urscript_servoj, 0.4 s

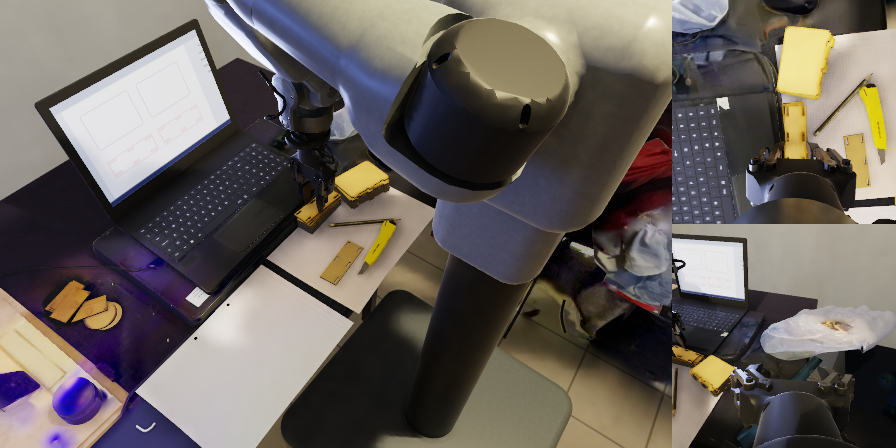R joints 44 -61 -107 137 40 -20 -17, 294 -335 180, 78 21 -59, 26 -97 0, 89. L joints 136 90 -64 -100 -91 36 4, 346 16 47, 0 0 -100, -100 6 0, 35. Camera -107 516 763, 41 -51 -75, -78 -62 0
servoj([0.7641, -1.0725, -1.8737, 2.3979, 0.6991, -0.3445, -0.2933]) # right
rq_move(0) # right
servoj([2.3667, 1.5739, -1.1207, -1.7479, -1.5914, 0.6316, 0.0774]) # left
rq_move(155) # left

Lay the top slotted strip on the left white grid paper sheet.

servoj([2.3331, 1.5692, -1.1340, -1.7682, -1.6002, 0.6451, 0.0923]) # left
rq_move(185) # left
